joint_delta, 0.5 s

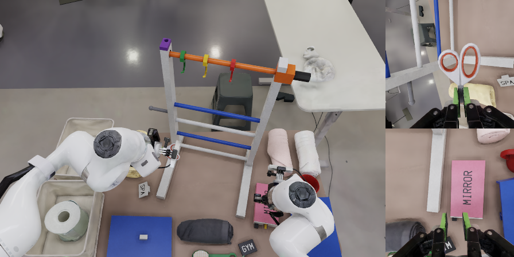R joints 31 -42 -10 -157 -17 131 40, 372 -285 174, 30 2 -95, -11 -99 -6, 28. L joints -71 -22 35 -122 22 133 57, 506 106 336, 44 -26 -86, -86 16 -48, 9. Camera 3 -10 1233, 55 0 -84, -1 -100 0

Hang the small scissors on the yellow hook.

R517534508481533480532501 L524523460540509503393492
